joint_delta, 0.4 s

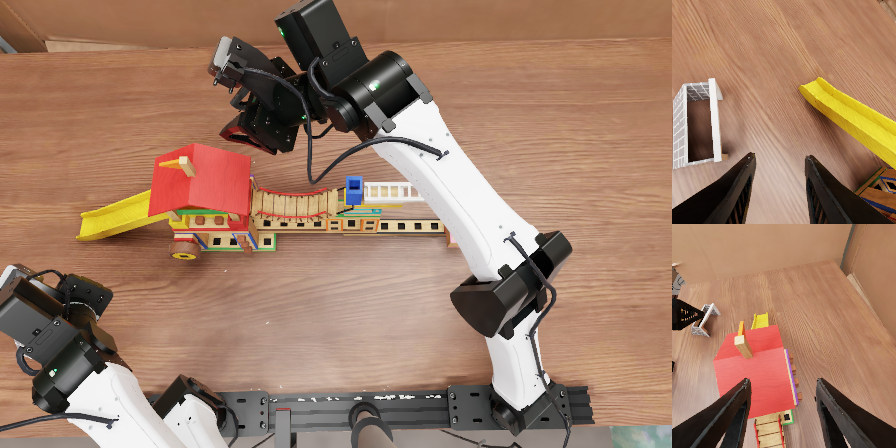R joints 38 123 137 -58 -33 -23, 376 163 326, 15 81 -56, 98 -21 -4, 44. L joints 49 46 33 -33 4 -14, 180 440 156, 51 48 -72, 81 -54 21, 37. Camera 27 32 872, 34 0 -94, -2 -100 -1

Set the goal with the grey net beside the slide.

R408453377540639633507 L533630426696331514501
